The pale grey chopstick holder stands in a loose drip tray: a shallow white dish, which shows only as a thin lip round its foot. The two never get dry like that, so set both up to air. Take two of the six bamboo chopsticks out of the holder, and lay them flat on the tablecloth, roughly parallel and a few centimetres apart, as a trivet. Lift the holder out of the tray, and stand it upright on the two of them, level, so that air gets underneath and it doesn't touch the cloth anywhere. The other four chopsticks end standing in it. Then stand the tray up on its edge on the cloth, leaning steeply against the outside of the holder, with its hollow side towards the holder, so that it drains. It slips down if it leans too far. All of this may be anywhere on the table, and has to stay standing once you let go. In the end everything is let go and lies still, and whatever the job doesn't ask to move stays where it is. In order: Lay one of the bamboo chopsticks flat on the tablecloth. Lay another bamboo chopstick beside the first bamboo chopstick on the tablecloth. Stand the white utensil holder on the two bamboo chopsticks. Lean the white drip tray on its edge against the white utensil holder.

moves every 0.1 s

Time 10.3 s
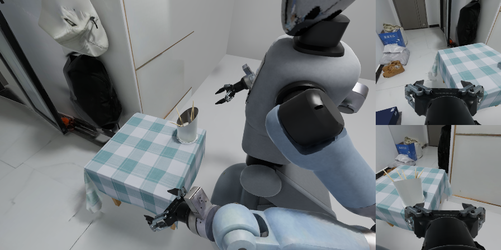C543 R537658475419559508511501599104e668616412 L471653322432556547561506579104e613618278

L502500512496506505495
L503500525492513509495
L507501546486523515486e489481468
L509500560482530520488e479481460
L514502569481533521481
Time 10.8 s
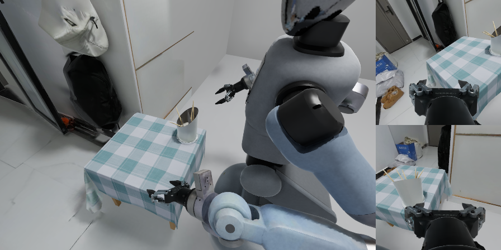C543 R537658475419559508511501599104e668616412 L473653340436552557577540549089e606613267

L513501569481533521487
L512499570481534522481
L511497569481534523487
L511498569481533523481
L511497569481534523487
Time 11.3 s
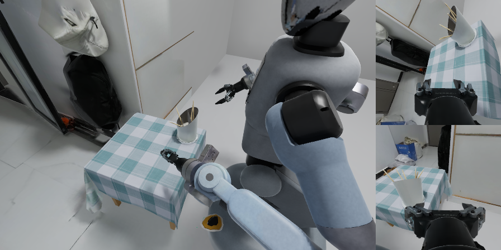C543 R537658475419559508511501599104e668616412 L478653374454553571562577483063e574616253

L510498569480534522481
L508498567480534523487
L508496568481534524481
L507497568481533524487
L506496562483530521484
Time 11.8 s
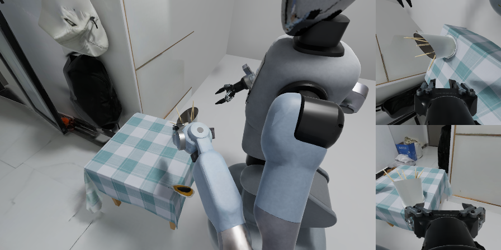C543 R537658475419559508511501599104e668616412 L484654407473565571503574433037e531629267

L505496555485527519490
L502497539489518514491
L501498526493512509495
L500500512496506504500
L498500504
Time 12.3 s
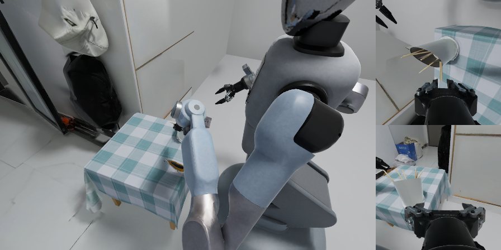C543 R537658475419559508511501599104e668616412 L486653421477571567473562426026e514634286

L500501500
hold
hold
L499508506
L497516513
L496521518
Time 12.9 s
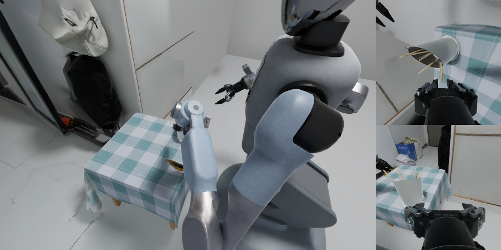C543 R537658475419559508511501599104e668616412 L485657425477571567473562426026e514635288

L496522518
L496518514
L496514511
L497507506500499500474
L499502502500499500474
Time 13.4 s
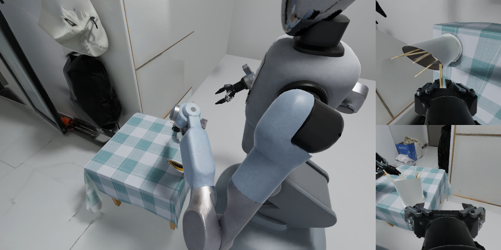C543 R537658475419559508511501599104e668616412 L483663430477571567473561426011e515638293

L500500501501500500483
hold
hold
hold
L492490492
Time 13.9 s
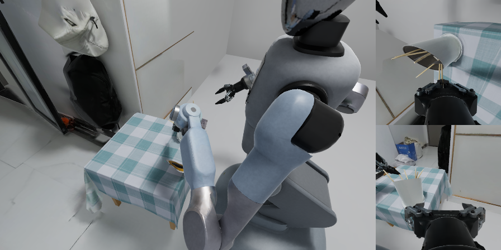C543 R537658475419559508511501599104e668616412 L483663430478571567474562426004e514637293

L484478486
L470459478
L463449474
L460446473
L463449475
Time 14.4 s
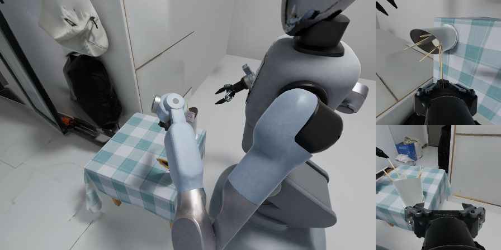C543 R537658475419559508511501599104e668616412 L470645418479571567474562426004e507629287

L473462482
L480473488e484478489
L491488495e489484492
L495494498
L501499501
